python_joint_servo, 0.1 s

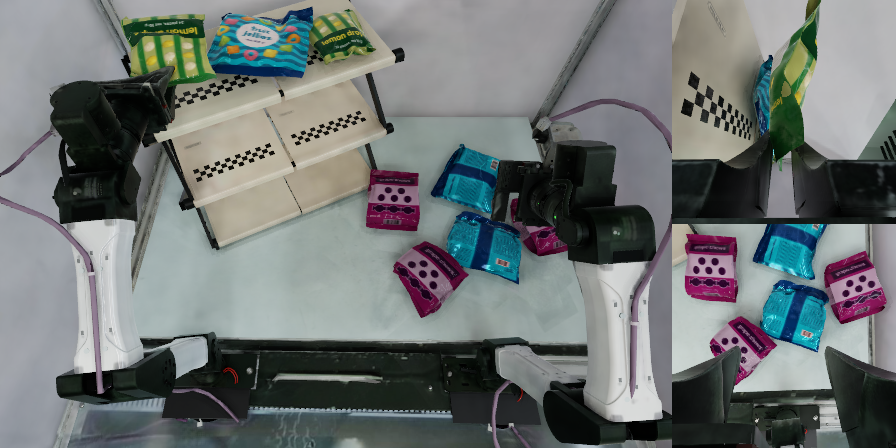R joints 5 60 91 -71 5 4, 236 -301 340, 76 -2 -64, -3 -100 0, 83. L joints 6 69 96 -33 4 -88, 360 301 510, 99 4 -9, 9 -3 100, 16. Camera -171 6 950, 51 3 -86, 2 -100 -2
right.servo_j([0.081, 1.050, 1.586, -1.246, 0.088, 0.064])
right.gripper.move(0.083)
left.servo_j([0.111, 1.202, 1.680, -0.580, 0.078, -1.531])
left.gripper.move(0.016)

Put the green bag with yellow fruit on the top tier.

right.gripper.move(0.084)
left.servo_j([0.117, 1.276, 1.689, -0.585, -0.024, -1.574])
left.gripper.move(0.000)
